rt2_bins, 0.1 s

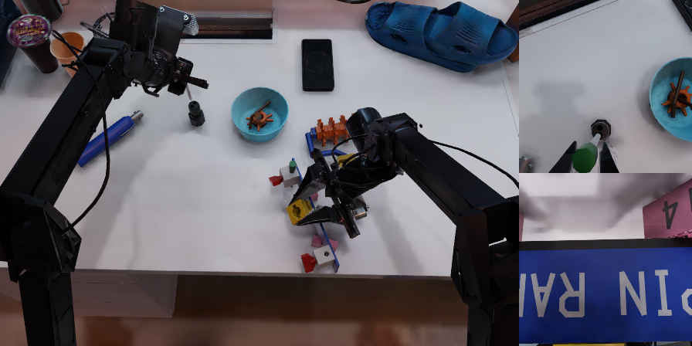R 335 -36 76, -29 74 -61, -93 -37 0, 34. L 564 189 166, 56 -22 -80, -36 -93 0, 12. Camera 17 -3 843, 46 5 -89, 5 -100 -3

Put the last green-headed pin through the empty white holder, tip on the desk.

0 128 128 128 128 128 128 188 119 121 130 128 130 124 255
